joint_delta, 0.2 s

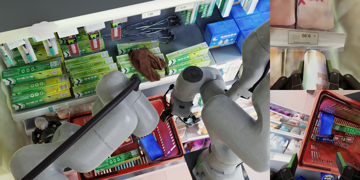R joints 113 -47 -135 -157 -113 153 -115, 274 -213 -76, 2 11 -99, -35 93 9, 84. L joints -65 77 32 -137 144 128 -51, 435 348 -158, 82 27 -51, -32 95 -1, 50. Camera -268 113 1250, 47 -14 -87, -28 -96 0

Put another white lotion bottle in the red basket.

R500500500500500500500499 L479478480459483502500462
